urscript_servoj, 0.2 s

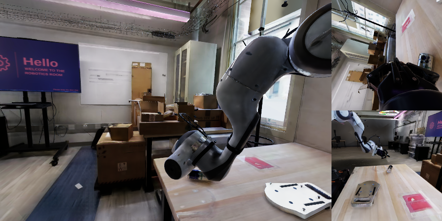R joints 34 40 -5 -108 -94 106 37, 671 110 184, 65 -74 -16, -35 -10 -93, 3. Camera 53 513 495, 95 -29 -14, -29 -96 3
servoj([0.5962, 0.7044, -0.0898, -1.8779, -1.6403, 1.8471, 0.6374])
rq_move(247)

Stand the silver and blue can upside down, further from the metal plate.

servoj([0.5248, 0.6748, -0.0464, -1.8168, -1.4804, 1.9739, 0.4232])
rq_move(130)
